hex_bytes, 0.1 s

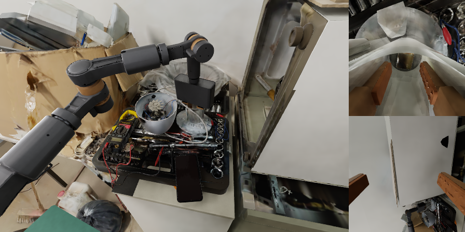R 502 61 -136, 36 25 90, -11 97 -23, 72. L 51 443 508, 3 100 4, 83 -1 -55, 30. Base. Head 24 43. Camera 506, -5 67 74, 100 7 0

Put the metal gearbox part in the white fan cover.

8008008008008008000048007F97AE800800800983800800800800800
